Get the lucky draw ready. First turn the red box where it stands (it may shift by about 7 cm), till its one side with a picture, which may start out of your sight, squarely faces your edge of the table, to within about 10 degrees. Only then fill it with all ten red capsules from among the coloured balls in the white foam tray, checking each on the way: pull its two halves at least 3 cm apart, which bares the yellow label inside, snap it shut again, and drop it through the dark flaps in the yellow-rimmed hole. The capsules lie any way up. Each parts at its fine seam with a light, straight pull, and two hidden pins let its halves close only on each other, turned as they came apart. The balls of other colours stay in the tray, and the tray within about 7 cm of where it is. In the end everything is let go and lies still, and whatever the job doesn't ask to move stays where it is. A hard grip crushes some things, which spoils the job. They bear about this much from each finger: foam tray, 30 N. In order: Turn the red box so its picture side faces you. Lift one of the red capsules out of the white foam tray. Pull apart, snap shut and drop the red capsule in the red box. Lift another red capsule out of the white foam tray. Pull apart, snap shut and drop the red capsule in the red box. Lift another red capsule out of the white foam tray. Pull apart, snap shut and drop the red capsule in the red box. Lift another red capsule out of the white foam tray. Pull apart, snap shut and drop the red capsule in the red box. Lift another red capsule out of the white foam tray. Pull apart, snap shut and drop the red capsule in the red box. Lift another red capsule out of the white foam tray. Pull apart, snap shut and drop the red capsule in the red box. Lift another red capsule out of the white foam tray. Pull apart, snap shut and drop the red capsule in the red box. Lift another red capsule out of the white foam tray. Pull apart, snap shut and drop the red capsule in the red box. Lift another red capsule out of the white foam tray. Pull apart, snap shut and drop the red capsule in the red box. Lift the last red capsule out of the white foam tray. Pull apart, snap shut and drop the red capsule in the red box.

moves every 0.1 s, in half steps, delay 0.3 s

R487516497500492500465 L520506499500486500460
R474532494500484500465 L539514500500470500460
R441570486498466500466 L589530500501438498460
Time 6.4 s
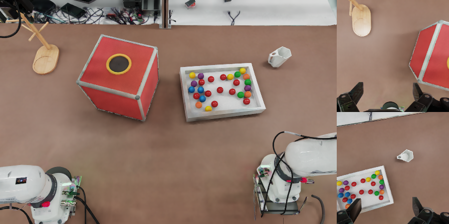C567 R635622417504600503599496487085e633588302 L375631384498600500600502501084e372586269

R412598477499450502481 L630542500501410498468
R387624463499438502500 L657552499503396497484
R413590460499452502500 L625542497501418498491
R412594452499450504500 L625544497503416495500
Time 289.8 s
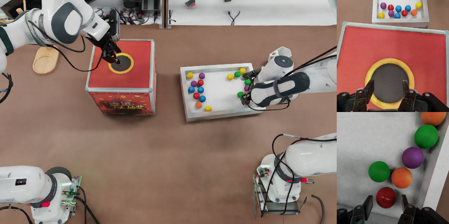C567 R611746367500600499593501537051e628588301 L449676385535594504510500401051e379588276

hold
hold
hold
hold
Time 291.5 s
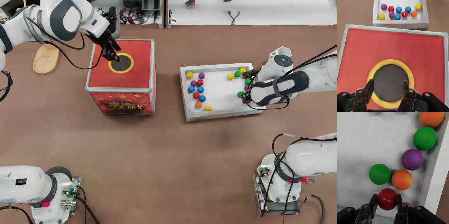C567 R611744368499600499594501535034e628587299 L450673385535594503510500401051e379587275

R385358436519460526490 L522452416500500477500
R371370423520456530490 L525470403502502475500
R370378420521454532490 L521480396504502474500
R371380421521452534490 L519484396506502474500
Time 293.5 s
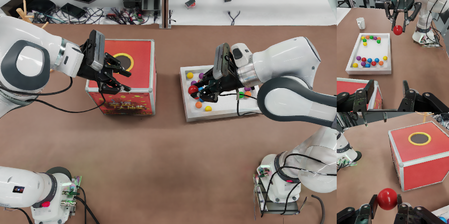C567 R523658335431572507520510598034e659592258 L469648337574567504508496400051e374591226

R405438485509474520490 L554542478509494487500
R439464497505484513490 L585570495509494494500
R464480503504490509490 L608592510507496496500
R481488505502494508490 L619604521
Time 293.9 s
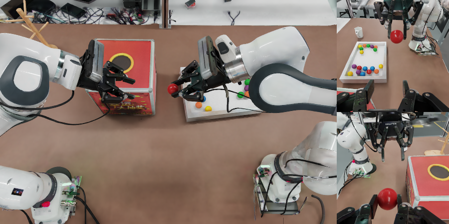C567 R503642327421561495496502600034e654588269 L474647328580559504508497400051e371593220

R486490503501494506490 L626606532
R488490501501494506490 L606586535
R490492501501496506490 L587566536
R490494501 L554542534
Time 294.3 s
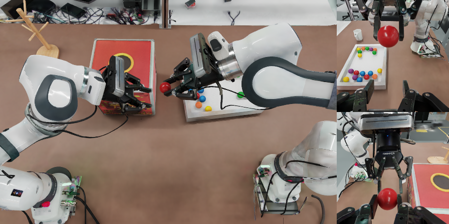C567 R498639327420559493492501600034e651587272 L488657326581558508509500400051e374591225

R492498502 L526524530
R494500501 L510512524503494497500
R496500501 L501506520504494499500
L498506517504494499500
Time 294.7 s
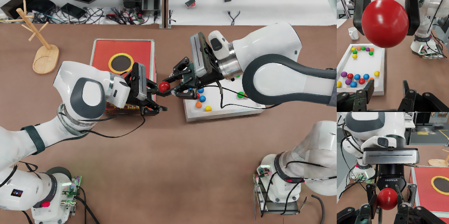C567 R497638327419557492491500600034e651587273 L501667327581558505508498400051e379587239

L498508515504494499500
L497508513504496499500
L497508511
L496508507
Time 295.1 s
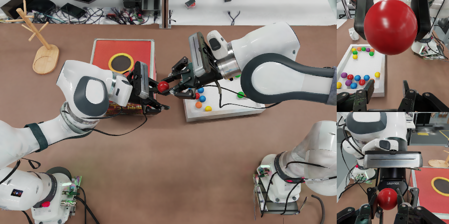C567 R496638327418557492490500600034e650586274 L502667329582558506508498400051e380586241

L495506505
L498504500
L498504499
hold
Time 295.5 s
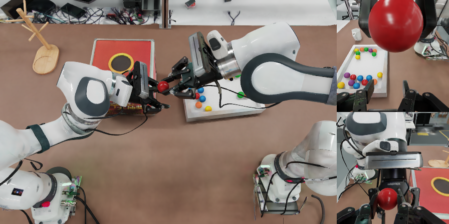C567 R496638327418557492490500600034e650586274 L501667330582557508510500400051e381587241

hold
hold
hold
hold
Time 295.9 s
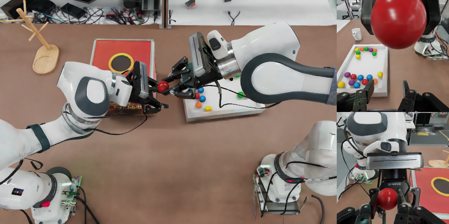C567 R496638327418557492490500600034e650586274 L501668330582557508510500400051e381587242

R502500500488506503490 L506498499501500496500
R502500500477512506490 L510496499500500492500
R502500500453526512490 L518496499501500481500
R504504501432538517490 L527496499502500475500
R508508500412544520490 L535494499502502468500
R510512499400546521490 L541494498502502467500
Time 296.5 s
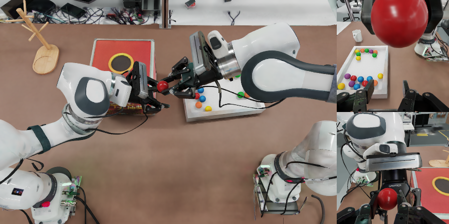C567 R496637327416554491494506600034e650586274 L502667331583554509510500401051e381586242

R512512497392542521490 L542488495501504463500
R514508497388540522490 L545484497503504462500
R513504495388532522490 L541480498503504462500
R513502493390526524490 L538478503503504462500
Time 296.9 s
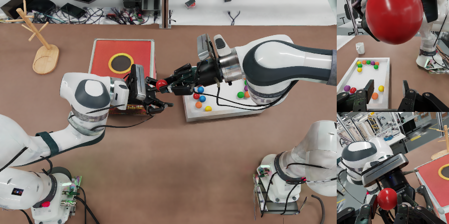C567 R495637328408539490511548587034e651586276 L506666331591540511512501401051e382586246

R512498491410516521490 L528482505501504471500
R512498491430510516490 L518484508500504477500
R512496489455504509490 L510488508500502484500
R511496487472500505490 L506488507499502490500
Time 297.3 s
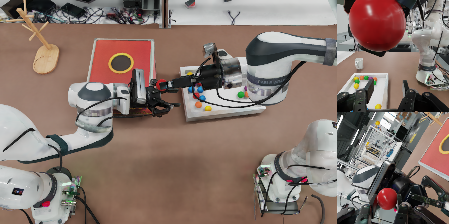C567 R495638328403521492515587547034e652587279 L512664331597522511511501401051e383586251

R509494487484498504490 L503488503500502494500
R509494487490498502490 L502488501
R510496489492498502490 L502488501
R512496489492498502490 L502488501
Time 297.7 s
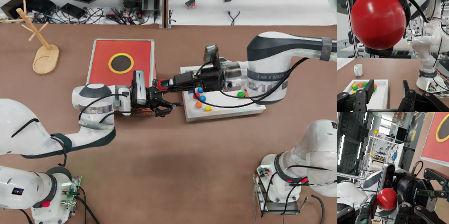C567 R495639329401515492513595527034e652587280 L514664331598516511511500401051e384586255

R512496489494498501490 L501490504
R512496491 L500494502
R511494493 L500496502
R507494496
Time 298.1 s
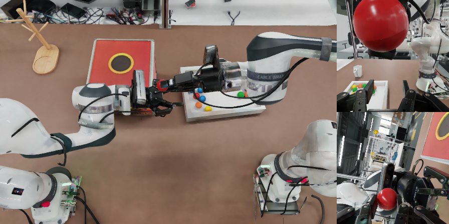C567 R495639328401515492512596525034e653587280 L514663331598515510510500401051e384586255

R505498497
R502500500
hold
R498504500
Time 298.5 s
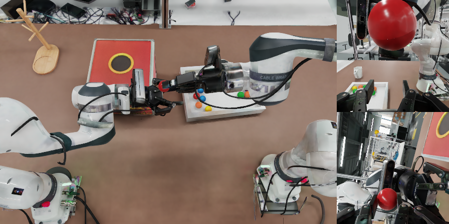C567 R497638327401514491511597523034e654587280 L514662332599514510510500401051e384586255

R496504501
R496504501
R496504501
R496502501
R496502501
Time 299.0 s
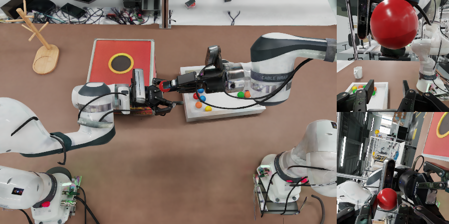C567 R497638327401513491511597523034e655587280 L514662332599513510510500401051e384586255

R497502503
R496502501498496492490 L487498497502502501500
R496502501498494484490 L472494497505502503500
R497500503498488468490 L435482496511502503500
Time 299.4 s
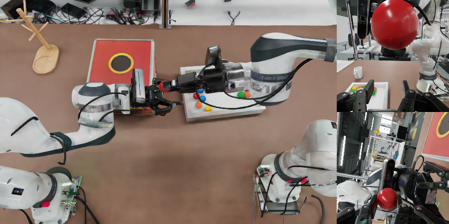C567 R497638327401514491511597524034e655587280 L514662332599513510510500401051e384586255

R494494508499486455490 L401470490517504504500
R490488511498484445490 L374454483522504507500
R489484513497482439490 L359442474525502508500
R485488514496480435490 L371424463527500510500
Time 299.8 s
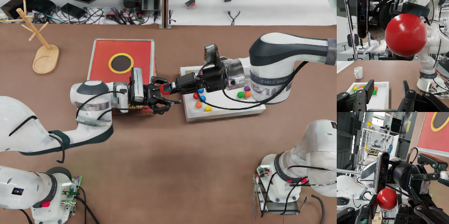C567 R498640325405525483521595524034e655587280 L511662333599514509509503400051e383586253

R483498521497478431490 L385412455527500510500
R476506527497478431490 L411406450527500510500
R468508527497478431490 L431406449525502508500
R463508526497480441490 L464424456520502507500
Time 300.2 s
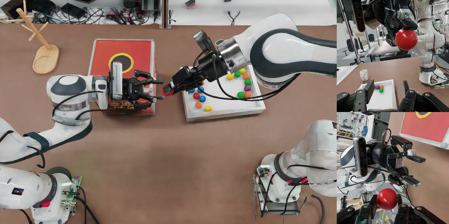C567 R500637323420553472547584527034e652587280 L496654334598516508506517402051e378587240

R461506524499482449490 L491442463516500506500
R462504520500488467490 L514470474510500506500
R467502517499492480490 L529492484505498505500
R476498512499496490490 L536504495501496506500
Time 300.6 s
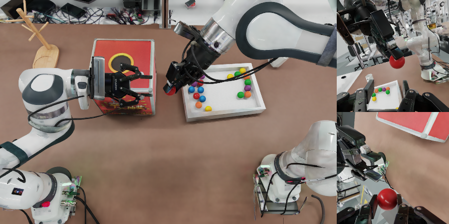C567 R501638324446576463569565532034e639585282 L488640329598518509503530405051e373592223

R484496510 L540510502501496504500
R489492507 L535510510499494502500
R489492505 L531508515496494501500
R489496505 L519506518498494499500
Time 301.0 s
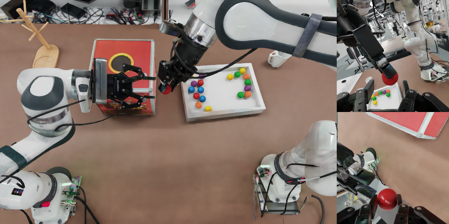C567 R498639325456581461574557535034e629585286 L492638326598519507501534406051e373593220

R488500503 L513504517498494499500
R490502502 L506504517498492499500
R494502501 L504504516500492498500
L503502514500492500500
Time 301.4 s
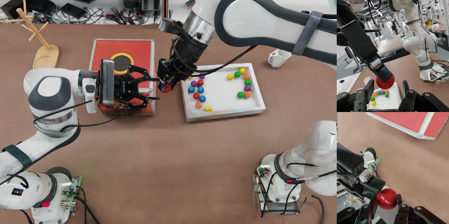C567 R498638326457581461575556536034e627585286 L496638325598520507500534406051e374592222

L503504512500494500500
R501496498 L502502510
R501496496 L501502510
R501498496 L500500508
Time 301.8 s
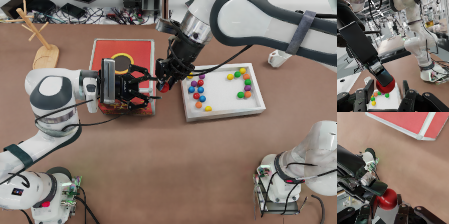C567 R497639327458582461575556536034e626585287 L496638326598520508501533406051e374592223

R503498495 L499500504
R503498495
R503498495
R503498495
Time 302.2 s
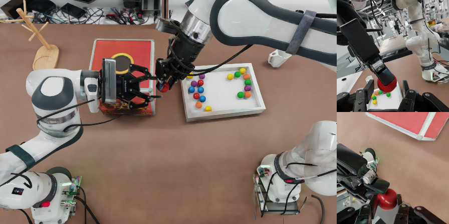C567 R497639327458582461575556536034e626585287 L496639327598520509502533406051e375592223

R503498495
R503498495 L502500500
R503498497
R503498497
R503500497
hold
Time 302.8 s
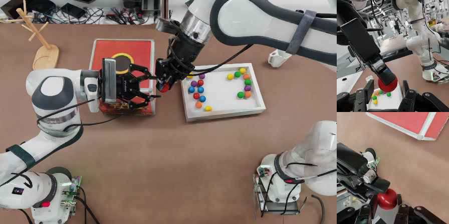C567 R497638327458582461575556536034e626585287 L496639327598520510503533406051e376592223

hold
hold
hold
hold
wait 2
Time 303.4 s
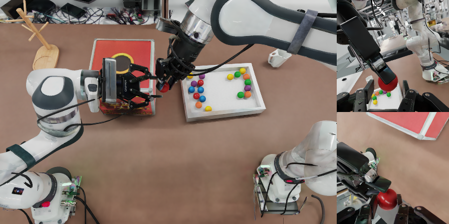C567 R497638326458581460575556535034e626585287 L496639327598520509502533406051e376592223

hold
hold
hold
hold
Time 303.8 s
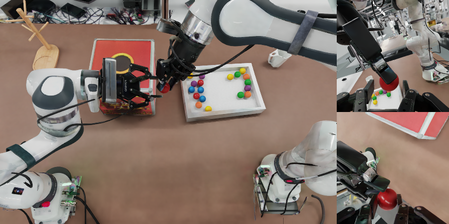C567 R497638326458581460575556535034e626585287 L497639327598520509502533406051e376592223

L502500500
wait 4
L500500500500500500460
L500500500500498500460
L500500500500498500460
L500500500500500500466
L500500498500500500466
L500500498500500500466
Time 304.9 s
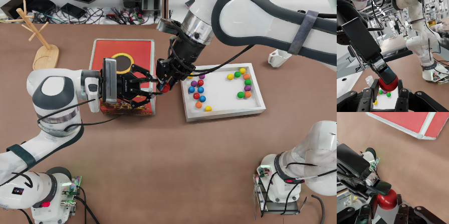C567 R497638326457581460575556535034e626585287 L497639327598520509503533406034e376592223

R498500500500500500518
R498498500500500500518
R498500500500500500518
R498498500500500500513
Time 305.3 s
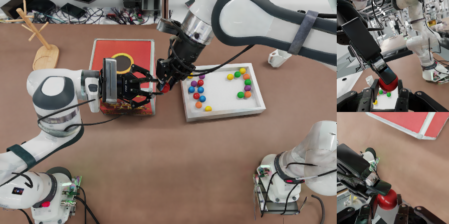C567 R497638326457581460575556535034e626585287 L497639327598520510503533406034e376592223

hold
hold
hold
hold
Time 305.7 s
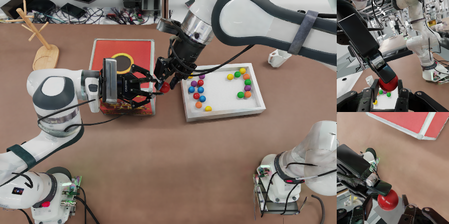C567 R497638326457581460575556535052e627585286 L497639327598520510503533406034e376592223

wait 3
R503492503501500504500
R506486507500502508500
R514474513501506520500
R526466520502508532500
R542472518504512547500
R555482513505516559500
R566500502505520567500
R575518493506520573500
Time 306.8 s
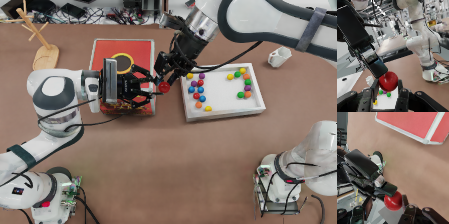C567 R496634329448576462569564534052e631585285 L497639327598519510503533406034e376592223

R568530485507522575500
R559536479507522577500
R541538473506520571500
R529532476505514550500
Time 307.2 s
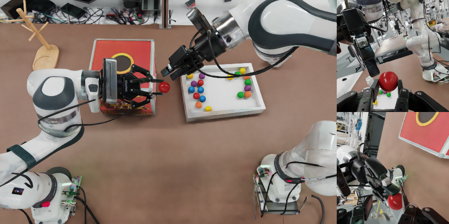C567 R500631332420552470544585530052e647586280 L497639327598519510503533406034e376592223

R517526479504512548500
R511510487505510536500
R504508491506512546500
R501508487506512556500
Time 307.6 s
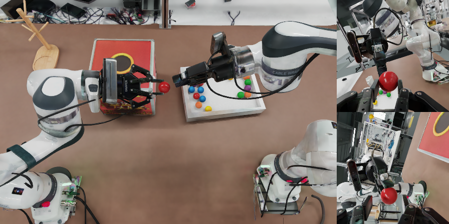C567 R505636330404520480514595528052e660589281 L497639327598519510503533406034e376592223

R493508487507512554500
R484516494507512544500
R466512496504506526500
R454504497505502511500
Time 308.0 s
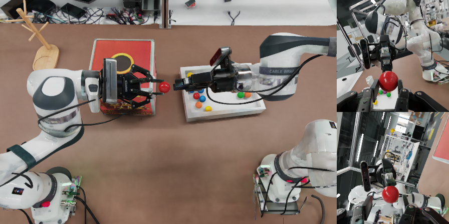C567 R505637328401495487491595529052e661589284 L497639327598520510503533406034e376592223

R452500500
R457496503
R466494503
R474496503
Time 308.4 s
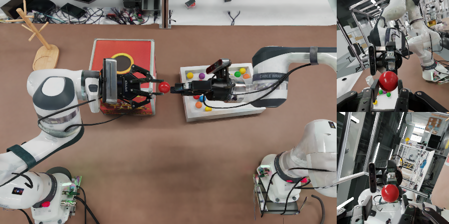C567 R503639327402481491479593531052e657588286 L497639327598520510503533406034e376592223

R480500503
R482500502
R484500502
R484500502
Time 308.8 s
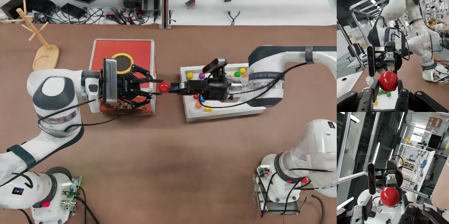C567 R500638327402480491478593531052e654587287 L497639327598520510503533406034e376592223

R484502500
R487502499
R491504498
hold
hold
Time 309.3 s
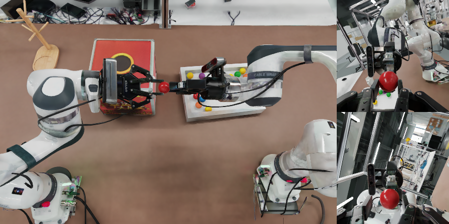C567 R499638327402480491478592532052e653587287 L497639327598520510503533406034e376592223

R504498501
R504496501
R504496501
R504496501
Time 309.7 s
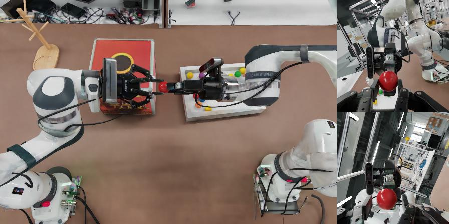C567 R497638327402481490479592533052e651587287 L497639327598519510503533406034e376592223

R504496501
R504496501
R504496501
R504496501
R506496500499500502460
R506496500499500502460
R506498500499500502460
R506500500500502500464
R506500500500502500466
R506500500500502500466
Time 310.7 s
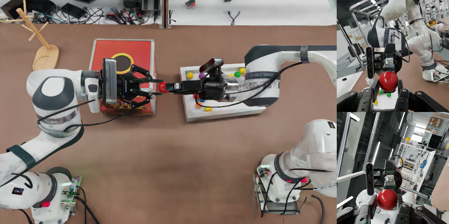C567 R497638327402480490478592533036e651587287 L497639327598520510503533406034e376592223

R506500500500502500466
R506500500
R506500500
R506500500
R506500500
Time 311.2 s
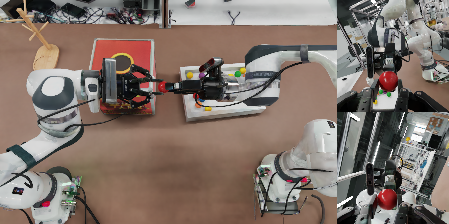C567 R497638327402480490478592533035e651587287 L497639327598519510503533406034e376592223

R504500501
R504500501
R503500503
R503500503
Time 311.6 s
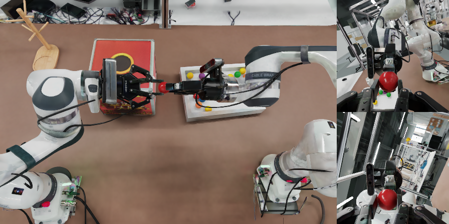C567 R497638327402480491478592533035e651587287 L497639327598519510503533406034e375592223

hold
hold
hold
L499502502
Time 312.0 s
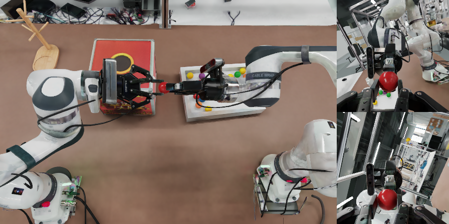C567 R498638327402480491478592533035e652587287 L497639327598519509503533406034e375592223

L499502502
R510502506500504498490 L491500504500496502490
R516502506499508496490 L484498504501494504490
R521506511499510494490 L479498507501490506490
R526506512500510494490 L473498507500488508490
R522504505500508494490 L474498503500488508490
R514504498500506494490 L476496502498488509490
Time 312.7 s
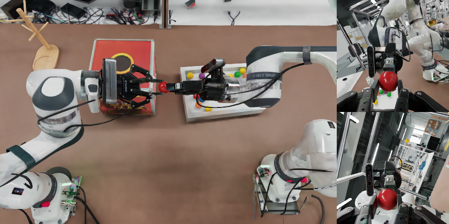C567 R498638328402482493480592533035e653587287 L496639328597520511503534406034e375592222

R509506494500504494490 L478496502498490507490
R504506493 L480498501497490505490
R502508493501502498490 L482498501499492502490
R501508496 L484500502499494502490
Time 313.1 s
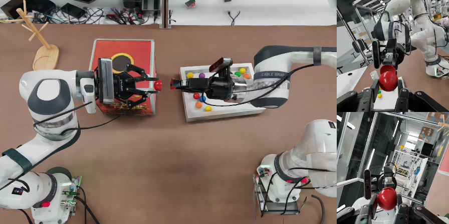C567 R503639331401485500486593533035e659589285 L493639329596523516507535407034e375594219

R501508496 L484500502
R499506496 L484498504
R496502493 L488498503
R494500491 L494498500
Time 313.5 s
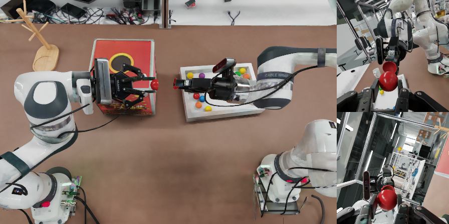C567 R506640332401486503487593533035e661589284 L490639329595525519509535407034e374595216

R491498488 L499496496
R489498488 L500496494
R489498488 L500496494
R489500488 L500496494
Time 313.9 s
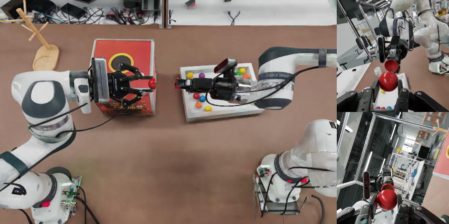C567 R507641333401486503488594533035e662590284 L488639330595525520510535407034e374595216

R489500488 L501496496
R490500492 L501498496
R491500496
R494500500
R494502501
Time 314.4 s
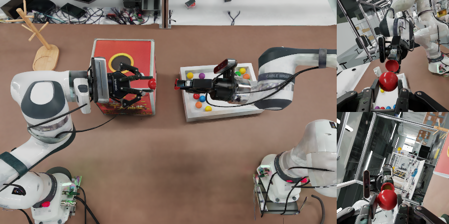C567 R506640331401486503488593533035e662590284 L488638330595525520510535407034e374595215

R495502503
R495504505
R495504505
R495504505
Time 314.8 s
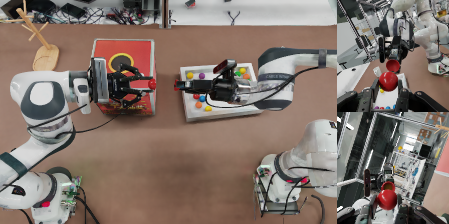C567 R506640330401486501487593534035e662590284 L488638330595525520510534407033e373596215

R493504506
R495504503
R495502503
R497500503
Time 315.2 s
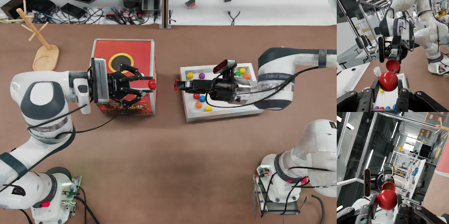C567 R506640331401486501487593534035e661589284 L488638330595525520510534407033e373596215

hold
hold
hold
R490492486499494504490 L515498492499506496490
